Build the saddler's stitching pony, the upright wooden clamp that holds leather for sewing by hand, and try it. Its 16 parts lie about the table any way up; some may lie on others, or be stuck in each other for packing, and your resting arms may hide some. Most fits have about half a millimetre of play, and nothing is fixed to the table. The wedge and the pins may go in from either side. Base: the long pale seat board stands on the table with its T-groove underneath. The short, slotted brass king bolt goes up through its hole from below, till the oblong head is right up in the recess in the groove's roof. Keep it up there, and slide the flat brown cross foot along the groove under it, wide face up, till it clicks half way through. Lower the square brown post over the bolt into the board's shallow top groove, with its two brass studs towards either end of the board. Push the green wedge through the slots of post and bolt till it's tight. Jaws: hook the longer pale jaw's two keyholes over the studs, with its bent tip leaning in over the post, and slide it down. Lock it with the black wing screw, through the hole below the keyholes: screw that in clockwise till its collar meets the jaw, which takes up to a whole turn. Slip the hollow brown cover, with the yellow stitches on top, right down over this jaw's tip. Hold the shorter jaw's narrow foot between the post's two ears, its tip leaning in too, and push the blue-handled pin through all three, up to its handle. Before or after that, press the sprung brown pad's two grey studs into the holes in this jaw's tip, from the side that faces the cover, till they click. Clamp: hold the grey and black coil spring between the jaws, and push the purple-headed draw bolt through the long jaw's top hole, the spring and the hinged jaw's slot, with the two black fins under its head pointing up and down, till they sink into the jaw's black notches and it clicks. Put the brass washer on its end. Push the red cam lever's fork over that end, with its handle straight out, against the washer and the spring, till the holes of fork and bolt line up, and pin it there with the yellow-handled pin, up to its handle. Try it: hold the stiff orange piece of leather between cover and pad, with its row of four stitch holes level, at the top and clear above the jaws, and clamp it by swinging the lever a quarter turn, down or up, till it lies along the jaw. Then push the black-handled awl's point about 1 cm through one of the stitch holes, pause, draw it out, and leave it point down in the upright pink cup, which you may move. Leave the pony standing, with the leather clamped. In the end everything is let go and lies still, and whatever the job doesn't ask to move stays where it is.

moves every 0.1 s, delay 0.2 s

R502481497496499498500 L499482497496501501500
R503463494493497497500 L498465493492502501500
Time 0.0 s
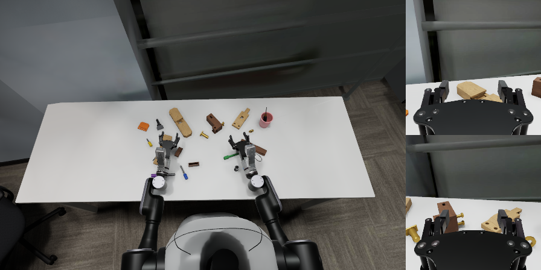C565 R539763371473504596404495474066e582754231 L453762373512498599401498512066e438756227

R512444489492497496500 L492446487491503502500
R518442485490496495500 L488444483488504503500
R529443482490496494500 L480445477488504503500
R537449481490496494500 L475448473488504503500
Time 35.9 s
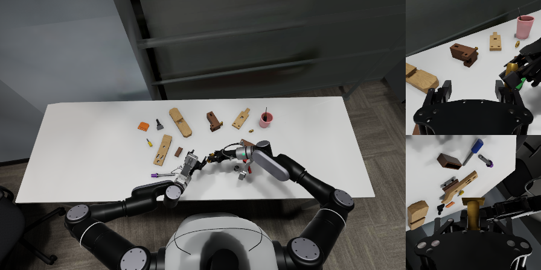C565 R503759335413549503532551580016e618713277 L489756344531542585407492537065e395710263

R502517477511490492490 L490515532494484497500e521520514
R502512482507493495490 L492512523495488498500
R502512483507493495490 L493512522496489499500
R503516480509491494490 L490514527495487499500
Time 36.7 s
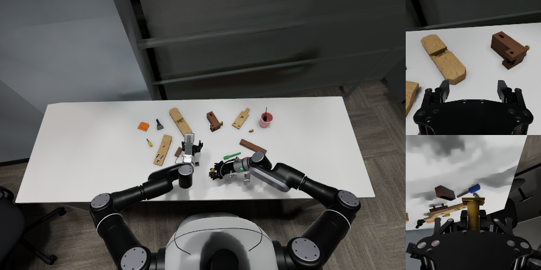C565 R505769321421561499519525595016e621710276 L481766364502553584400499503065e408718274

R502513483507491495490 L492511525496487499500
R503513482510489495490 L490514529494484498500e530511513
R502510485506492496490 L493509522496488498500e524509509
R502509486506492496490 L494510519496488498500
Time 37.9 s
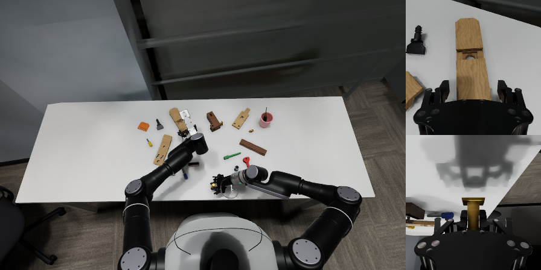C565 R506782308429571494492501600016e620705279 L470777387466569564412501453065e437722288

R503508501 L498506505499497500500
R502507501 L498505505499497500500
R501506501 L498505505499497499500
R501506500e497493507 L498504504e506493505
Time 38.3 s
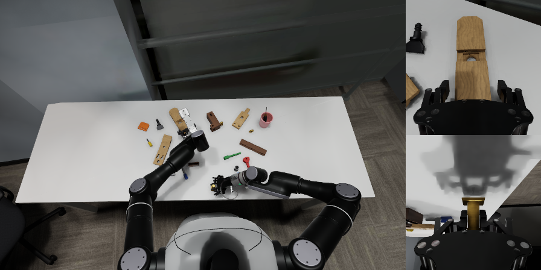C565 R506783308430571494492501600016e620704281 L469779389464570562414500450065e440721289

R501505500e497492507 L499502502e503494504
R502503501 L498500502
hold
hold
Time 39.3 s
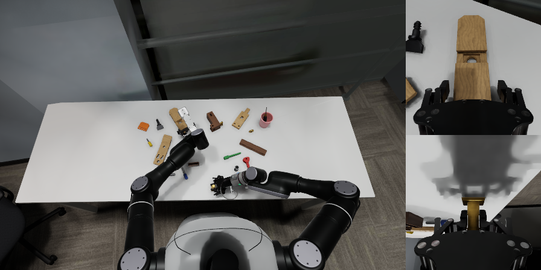C565 R506786308430571494492501600016e619702283 L469780390464570561414501448065e441720290

R500505500e496491508
R501503501
R500500500500500500490
hold
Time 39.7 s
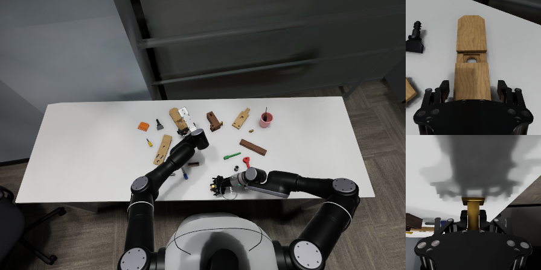C565 R506786308429571494492500600016e618701284 L469780390464570561414501448065e441720290

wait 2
R500500500500500500517
R500500500500500500517
R500500500500500500515
hold
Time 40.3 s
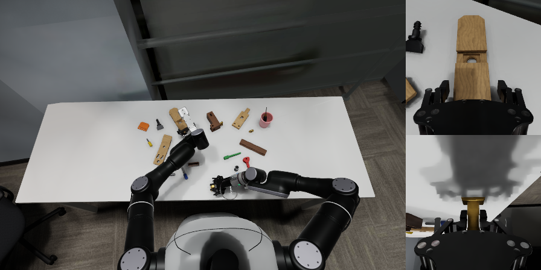C565 R506786308429571494492501600030e618700284 L469780390464570561414501448065e441720290

hold
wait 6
L499506503499499501500
L497511505
L498510504
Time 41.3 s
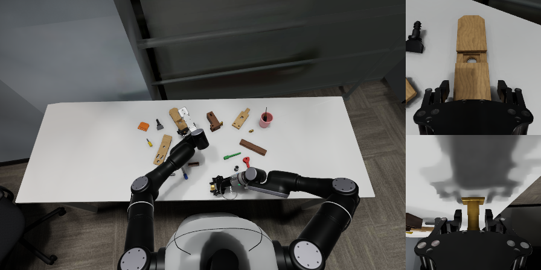C565 R506786308429571494492501600032e618700284 L469781390463571561415500448065e442720290

L497508503
L498508503
L498507503
L498507503
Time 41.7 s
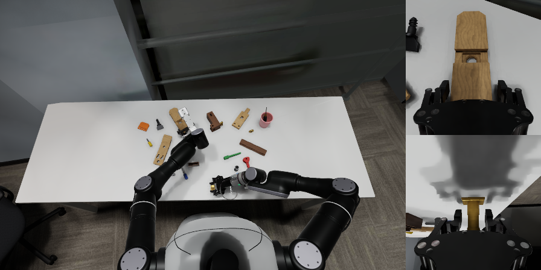C565 R506786308429571494492501600032e618700284 L468785392463571560415500448065e445720290

L498507503
L498507502
L499504501
L499501500500500500460
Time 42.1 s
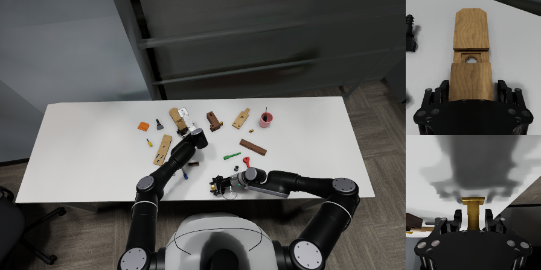C565 R506786308429571494492501600032e618700284 L467788393462571560415499448065e446721290

L500500500500500500460
L500500500500500500460
L500500500500500500460
L500500500500500500460
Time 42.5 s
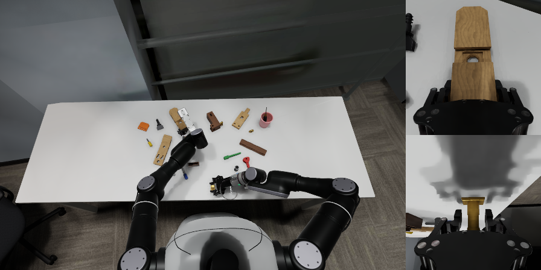C565 R506786308429571494492501600032e618700284 L467788393462571560415499447054e446721290

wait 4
R509484500 L501483499
R518467500 L502467497500500499490
R515470504494503503500 L505469497502504491490
R507481507488507506500 L506482495502507485490
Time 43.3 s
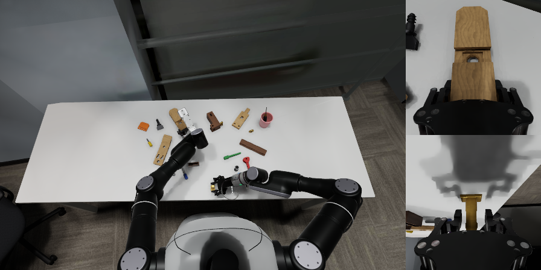C565 R509781307430571494492501600032e620698282 L467783392462571559415499447054e442721290

R505491510486509507534 L503492489500507483490
R504494510485509507534 L505492487500507482490
R504494511485509507524 L508489484500507482490
R504493513485509507506 L508489482500507483490
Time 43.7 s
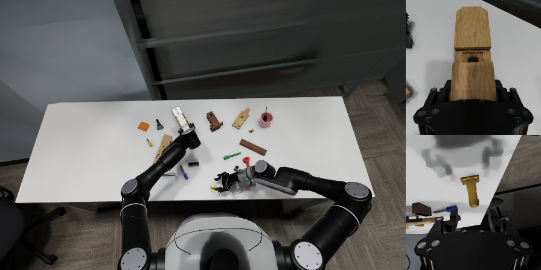C565 R511775310423562488502521598060e623696279 L471778388487577563412520457054e429721285

R504492514485509507500 L510487480501508483490
R504492515484509507500 L510486478501507483490
R505491516484509507500 L511485476500507482490
R505491517485509507500 L512485475500507482490
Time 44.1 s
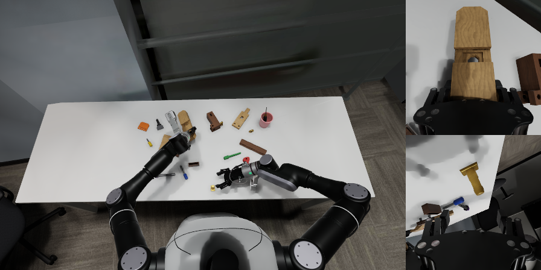C565 R513771315415551485511544589066e623698279 L476775380513577563416542466054e416723277

R505490517485509507500 L512484475501507483490
R505489517484509507500 L513484474501508483490
R505488518484509507500 L513483473500508483490
R505489518484509507500 L512483472500507483490
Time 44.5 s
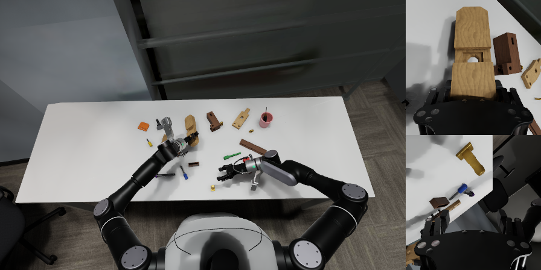C565 R515766322408537487517567572066e622700279 L484768368542568560428565476054e406725266

R505489518485509507500 L513483473501507482490e487508474
R505489518485509507500 L514484473500507482490e491510474
R504488518484509508500 L513485473499507482490
R504489517484509508500 L513484474500507483490
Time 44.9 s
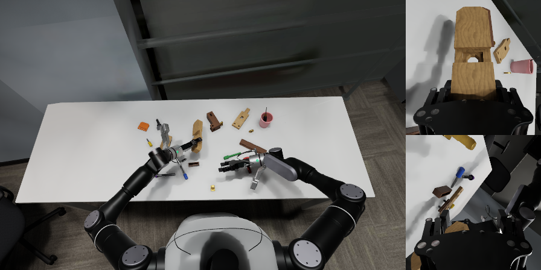C565 R516762329404527492518582555066e622702279 L490763358561557555442580482054e401726258

R504490516485509507500 L512486476500507483490
R504490516485509507500 L512486476500507482490
R504491515484509507500 L510488479500507483490e503512483
R504493514484509507500 L508490481500507483490e507515485
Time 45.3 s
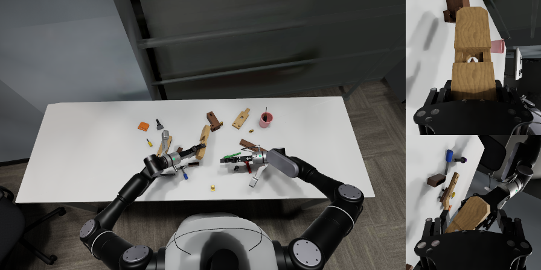C565 R518757335401515500514594532066e621704279 L496757347579538547463592488054e399728250

R503494512485509507500 L509490484500507482490
R503495511484509507500 L508492485499507482490
R502497509484509507500 L507493488499507482490
R501498506486508506500 L506494490500506484490
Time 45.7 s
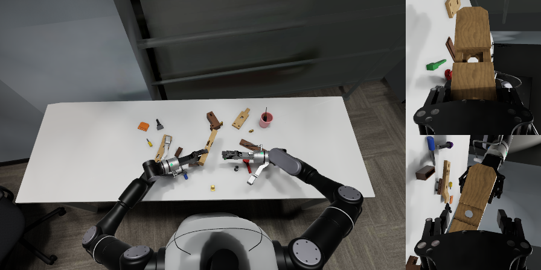C565 R519754342401505512506600504066e622705278 L500754339592514536489599491054e402733246

R501499502491504504500 L504497495500503490490e513513497
R497499501496502502500 L502498499500501496490e509509497
R494499503 L500496501
R491499502 L499496501
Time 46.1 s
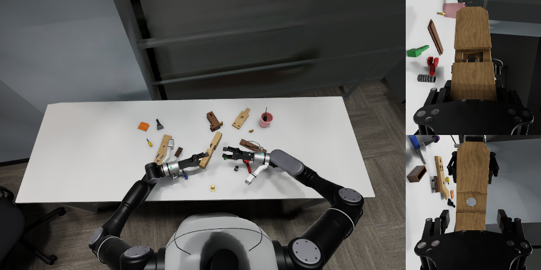C565 R519753343402503518502600493066e622706277 L502754337595503532499600491054e404736245

R491499503499500501500 L500497501
R492499503 L500496501
R493499503499501501500 L500496501
R496499503 L500497500
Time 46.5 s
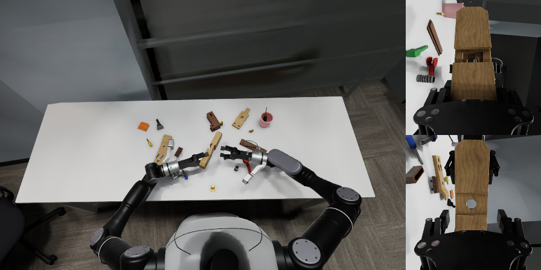C565 R515753344402502518501600491066e621707278 L502753337594503533500600491054e405737245

R498499501 L500498500
hold
hold
hold
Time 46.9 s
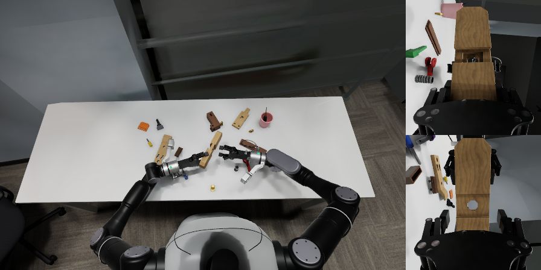C565 R514753344402502519500600491066e620708279 L502753337595503533500600492054e405737245

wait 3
R491500501
R485500503
R485500502
R489500503
R490500503
R491499502
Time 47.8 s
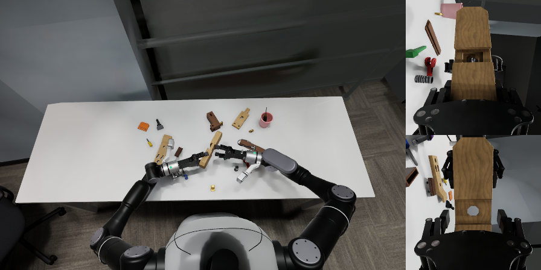C565 R509753345402502519500600491066e618709280 L502753337595503533500600492054e405737245

R495499502
R496499502
R494499502
R493499502
